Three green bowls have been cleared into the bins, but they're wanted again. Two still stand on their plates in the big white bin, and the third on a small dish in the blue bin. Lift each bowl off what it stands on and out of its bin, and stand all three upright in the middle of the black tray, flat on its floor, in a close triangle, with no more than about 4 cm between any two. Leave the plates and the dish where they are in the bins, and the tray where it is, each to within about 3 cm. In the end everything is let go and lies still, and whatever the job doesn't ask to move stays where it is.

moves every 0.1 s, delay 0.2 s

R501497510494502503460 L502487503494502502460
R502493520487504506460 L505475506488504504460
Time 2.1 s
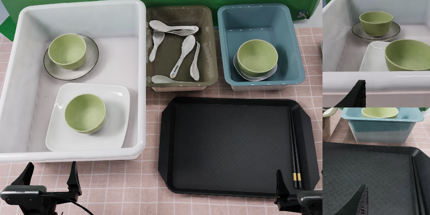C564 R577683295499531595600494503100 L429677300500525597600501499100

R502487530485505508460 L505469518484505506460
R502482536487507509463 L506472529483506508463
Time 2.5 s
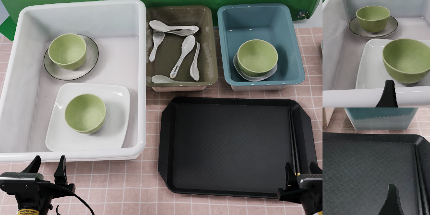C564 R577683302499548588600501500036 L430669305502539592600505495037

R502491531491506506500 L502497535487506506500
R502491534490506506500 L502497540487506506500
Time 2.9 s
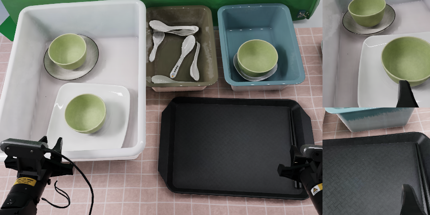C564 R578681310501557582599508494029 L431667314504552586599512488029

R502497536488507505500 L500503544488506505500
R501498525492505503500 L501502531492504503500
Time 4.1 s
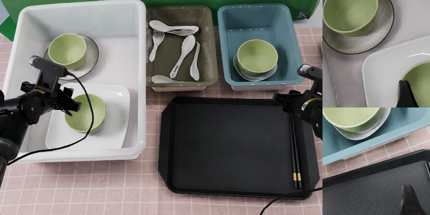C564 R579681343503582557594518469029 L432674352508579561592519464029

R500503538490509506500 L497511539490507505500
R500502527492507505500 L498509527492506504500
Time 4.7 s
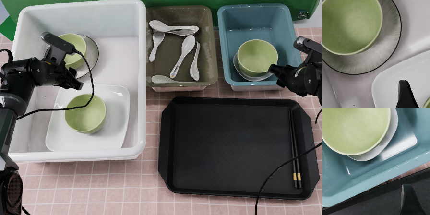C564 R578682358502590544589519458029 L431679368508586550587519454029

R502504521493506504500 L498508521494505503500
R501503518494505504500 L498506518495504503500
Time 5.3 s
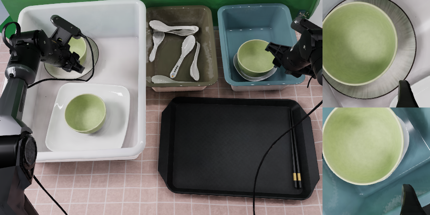C564 R578685369500594534584519449029 L430683379507591541583518447029

R502501509497503502500 L500503508497502501500
R502501508498503502500 L500503508498502501500
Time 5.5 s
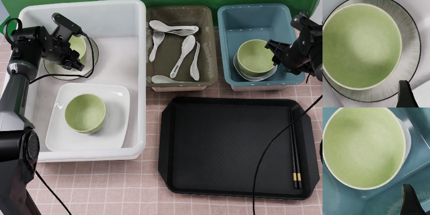C564 R578685370500594533583518448029 L429684381506592540582518446029

R502501508498503502500 L501503508497503501500
R502501506498502502500 L500502506498502501500
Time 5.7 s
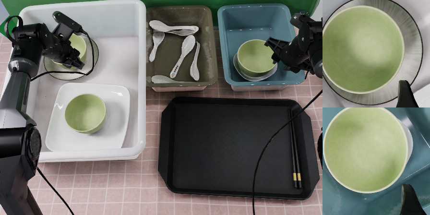C564 R578685372499595531583518447029 L429684383506592539582518445029

R502500504 L500501503
R503500502
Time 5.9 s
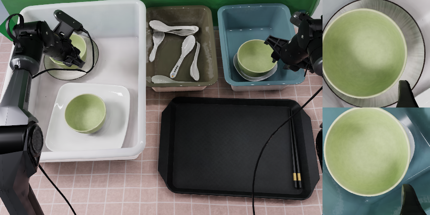C564 R578686373499595531582518446029 L429685384506592538581517444029

R503499501
R503499501
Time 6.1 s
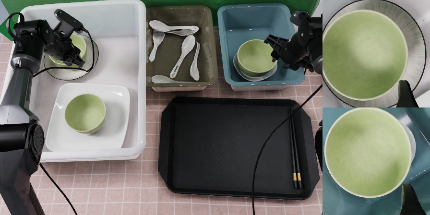C564 R578686373499595530582518446029 L429685384506592538581517444029

R502499501
hold
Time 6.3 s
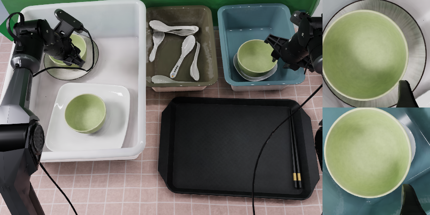C564 R578686373498595530582518445029 L429685384506593537581517444029

hold
hold
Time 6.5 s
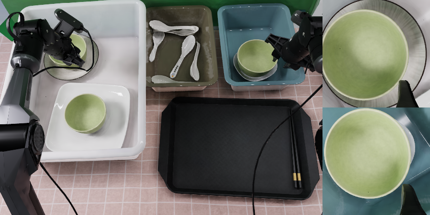C564 R578686373498595530582519445029 L429685384506593537581517444029

hold
hold
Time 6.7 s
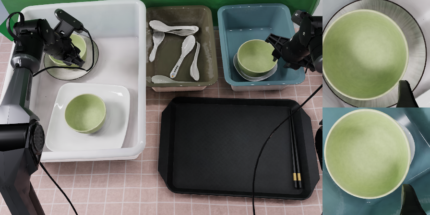C564 R579686373498595530581519445029 L429685384506593537581517443029

R501510509502501499500 L502509507
R502520517504502497500 L502519514
R502528521504501497500 L503526517
R501530519504500497500 L503527517
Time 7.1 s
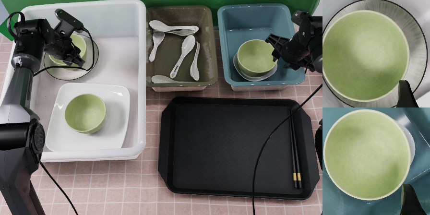C564 R579688375498595531580519444029 L429687385506593536580517443029

R500527515502499497500 L502522516
R499521511502499498500 L502515513
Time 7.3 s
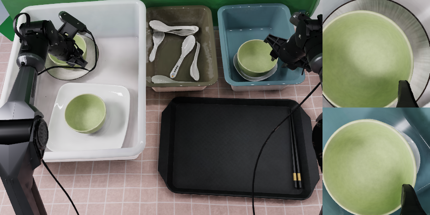C564 R580693378500595532580520443029 L429693387506594535580516443029

R499518508 L501510511
R499514507 L501508510
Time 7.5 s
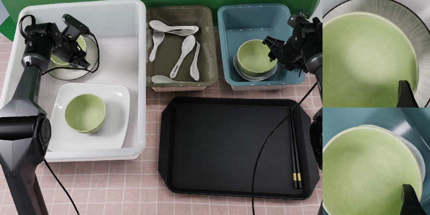C564 R580697380500595532580519443029 L430697389506594535580516443029

R498512506 L501507509
R498512504 L501506508
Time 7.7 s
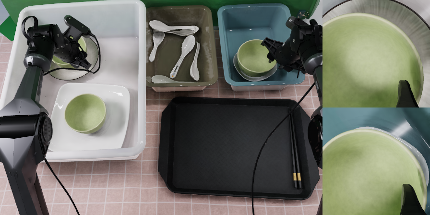C564 R580699381500594533580520443029 L430699390506594535580516443029

R498511504 L502505508
R498510504 L502505508
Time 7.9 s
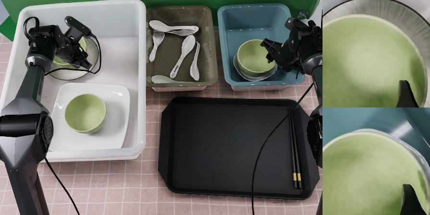C564 R580701382500594533580520443029 L430700391506594535580516443029

R498510504 L502505508
R497508504 L501504507
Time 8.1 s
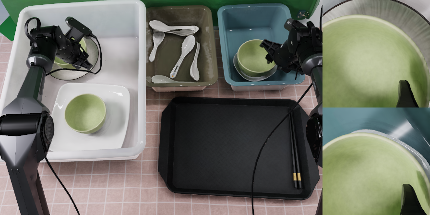C564 R580703382500594533580520443029 L430701391506594535580516443029

R497505503501498498491 L501501505502500500490
R497502502501498498491 L501499504502500500490
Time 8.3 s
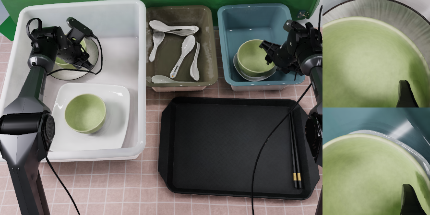C564 R580705382500595533580520443029 L430703392506594535580516443029

R498500502501499498495 L501497504
R498500502 L501497504
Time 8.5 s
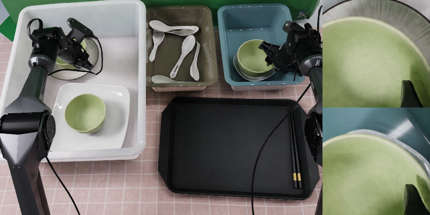C564 R580705383500595533580519443020 L430703392506594535580516443020

R498499502 L501498504
R498499502 L501499503
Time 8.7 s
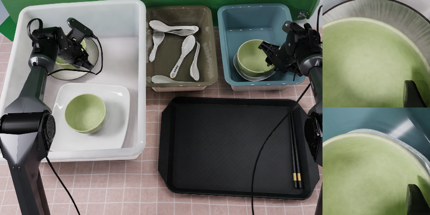C564 R580705382500595532580519443019 L430703392506593535580516443020

R499499502501498499481 L501499502501500500481
R499499502501499499481 L500500501501500500481
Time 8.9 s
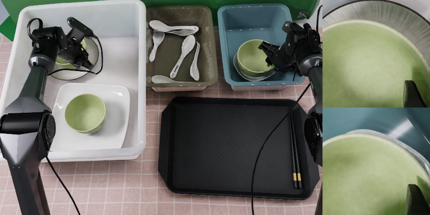C564 R580705383501595532580519443019 L430702393506593536580517443020

R499499501501499500494 L500500500500500500495
R500499501501500500495 L500501500500500500495
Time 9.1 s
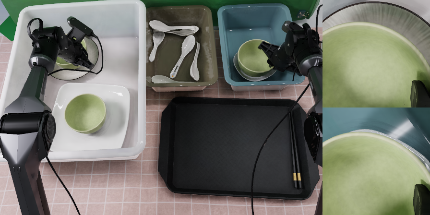C564 R579705383501594533581519444006 L430702393506593537580518443006

R500499501501500500495 L500501499500500500496
R500499501501500500495
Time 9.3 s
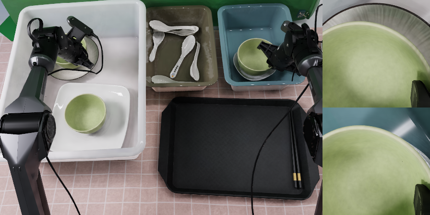C564 R579705383501594533581518444006 L430702393506593537580518443006

hold
hold
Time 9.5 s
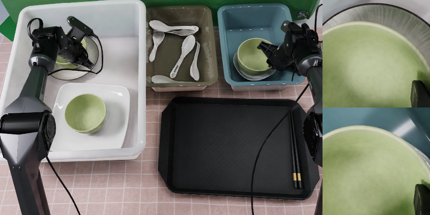C564 R579705383501594533581519444006 L430702393506593537580518443006

hold
hold
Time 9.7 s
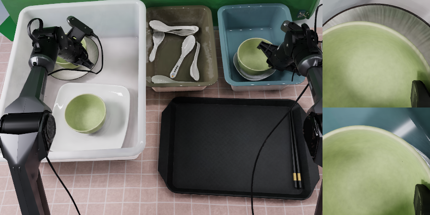C564 R579705383501594534581519444006 L430702393506593537580518443006

hold
R500494499 L501488499
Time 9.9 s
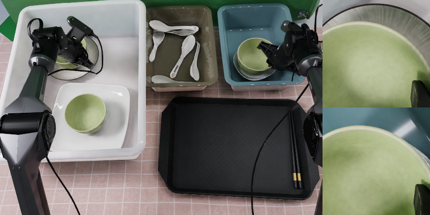C564 R579705383501594534581519444006 L430702393506593537580518443006

R500488499 L503475498499501500496
R500482499 L511465493500504500496
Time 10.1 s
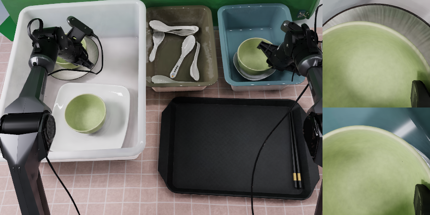C564 R579705383501594534581519444006 L430702393506593537580518443006

R500477499 L518456491502508501496
R500472500 L522452491505510501496
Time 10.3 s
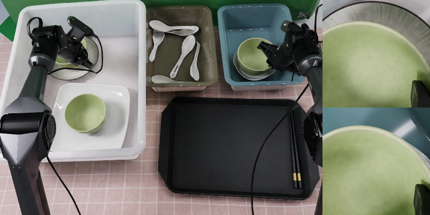C564 R579705383501595532581518444006 L431700391506594533579516441006

R499463498502499501495 L531446484506514501496
R499457495503498501495 L539443477507518500496
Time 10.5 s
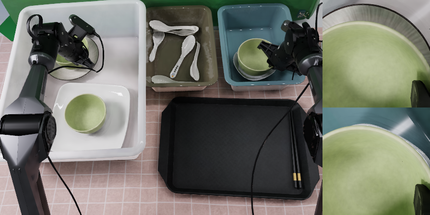C564 R579703382501595531581518444006 L434696389507594533576516437005

R499458492503497501495 L540449475506518500496
R498462490503498502495 L538456476506517499496
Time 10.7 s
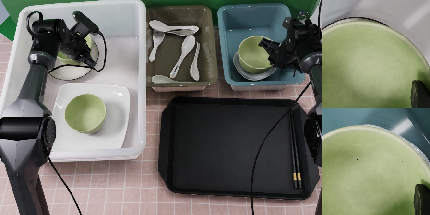C564 R579699382501595532581518444006 L438690387509594534572518433005

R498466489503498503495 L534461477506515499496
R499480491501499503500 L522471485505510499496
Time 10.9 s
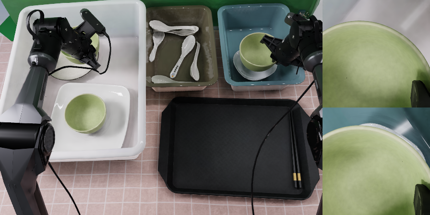C564 R579691381501594535583519447000 L446682381513593535563519425005

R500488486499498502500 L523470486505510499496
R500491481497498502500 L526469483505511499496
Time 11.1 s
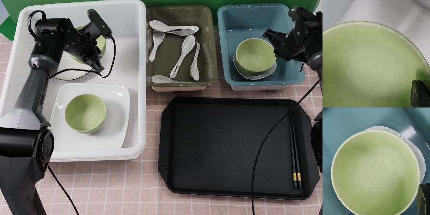C564 R578686380500593538583522448000 L450680378515592535559520422005

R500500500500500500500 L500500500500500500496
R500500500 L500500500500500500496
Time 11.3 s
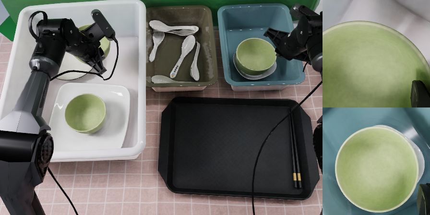C564 R578683378499592538583522449000 L454677375517592535553521418005

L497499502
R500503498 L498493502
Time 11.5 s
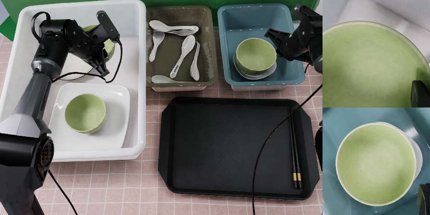C564 R578683378499592539583523449000 L455677374518592534552520417005

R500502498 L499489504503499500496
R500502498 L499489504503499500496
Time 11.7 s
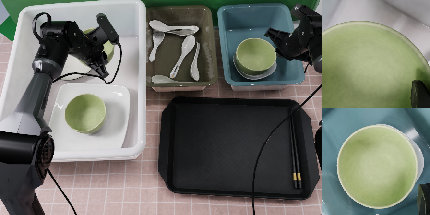C564 R578683379499592539583523449000 L454679374517593532553519417005

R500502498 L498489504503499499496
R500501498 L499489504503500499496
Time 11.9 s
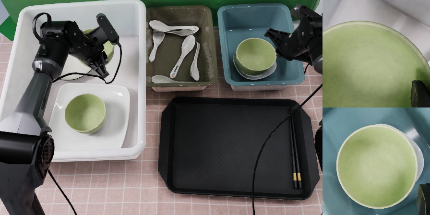C564 R578683379499592539583523449000 L454679374517593532553519417005

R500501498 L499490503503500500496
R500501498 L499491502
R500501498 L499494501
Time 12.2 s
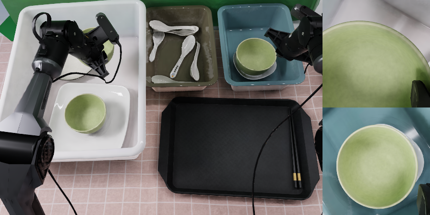C564 R578683379499592539583523449000 L454678375517593533553520417005

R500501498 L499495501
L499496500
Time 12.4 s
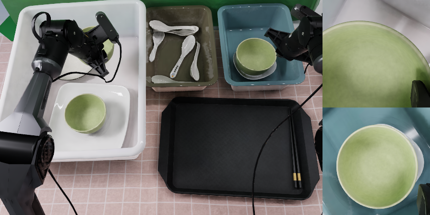C564 R578683379499592539583523449000 L454678375517593534553520417005

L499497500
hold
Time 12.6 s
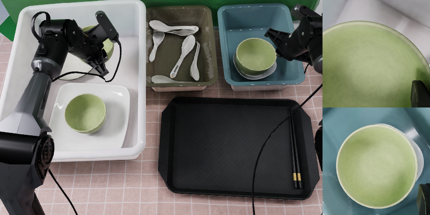C564 R578683378499592539583523449000 L454677375518592534553520418005

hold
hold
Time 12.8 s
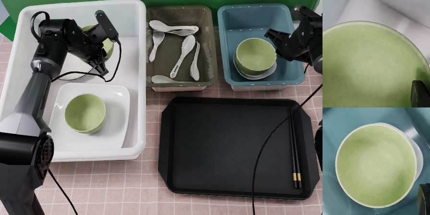C564 R578683378499592539583523449000 L454677375518592534553521418005

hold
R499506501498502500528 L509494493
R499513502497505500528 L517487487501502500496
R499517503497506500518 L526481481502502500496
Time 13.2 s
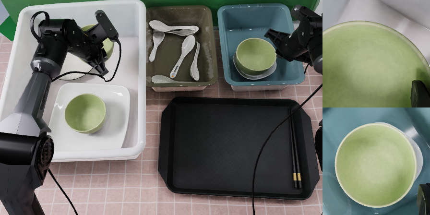C564 R578684378499592538583522448010 L454676375517592535553521418005

R499520506497506499500 L532480477502503500496
R499520507498506499500 L533483476501503501496
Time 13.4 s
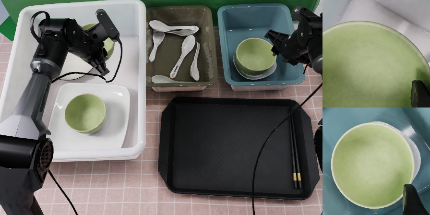C564 R578686378500593536581521445027 L458672372518591536552523417005

R500520509499505500500 L532485475500503501496
R500520511500503500500 L532487475500503501496
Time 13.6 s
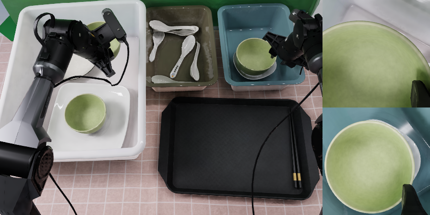C564 R578690378502594534579519442027 L463668369519591538550524417005

R500519513 L533488475500503501496
R501513511 L523493483
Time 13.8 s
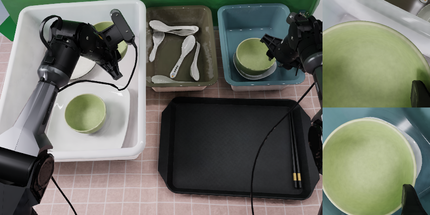C564 R577693378503595532578518440027 L469665365519591538548525416005

R501511511 L524496482500502501496
R501511512 L528497481500503501496
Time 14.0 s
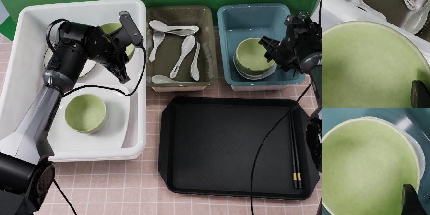C564 R578696379503595531578518439027 L474662361520590538546526415005

R501514512 L534496477500504501496
R501511510 L526499483
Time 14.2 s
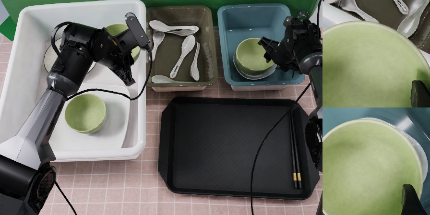C564 R578698380503595532578518440027 L477661358520590539545527415005

R501509510 L526502482499503500496
R501508510 L528505481499503501496
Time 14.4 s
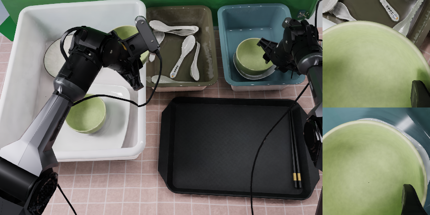C564 R578700380503595532578518440027 L483660355521590538542527413005

R501509510 L534506477499504501496
R501507509 L526506483499503501496
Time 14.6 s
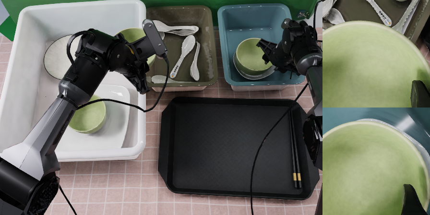C564 R578701381503595532578518440027 L487660352521590538541527413005

R501505508 L525509482499503500496
R501504508 L527513481499504500496
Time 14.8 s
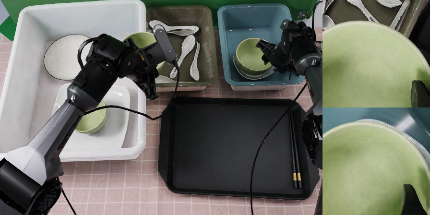C564 R578703381503595531578518440027 L493660348522590537538527412005

R501504508 L533516478499505500496
R501504508 L526512485500504500496
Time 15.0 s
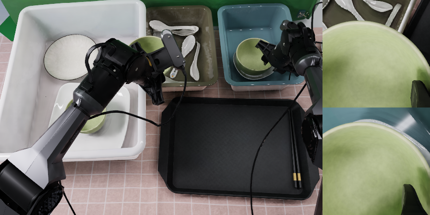C564 R578703382503595532578518440027 L496661345522591536537526411005

R501502507502501500491 L525515485499503500496
R501500507502501500491 L526520484499503500496
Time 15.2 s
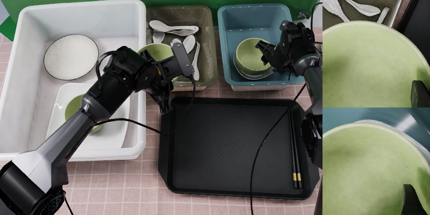C564 R578704382503595532578518440027 L501663341524591534534525409005

R501499507 L530526480498504500496
R501500506 L524522485499504500496
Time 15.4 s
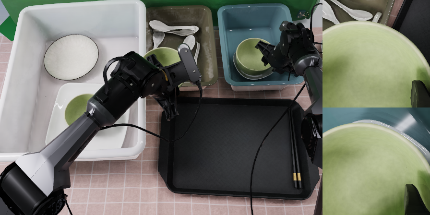C564 R578704382503595532577518439019 L504664338524591534533525409005

R500501505502500500481 L523525486498504500496
R500501504501500500481 L525530485498504500496
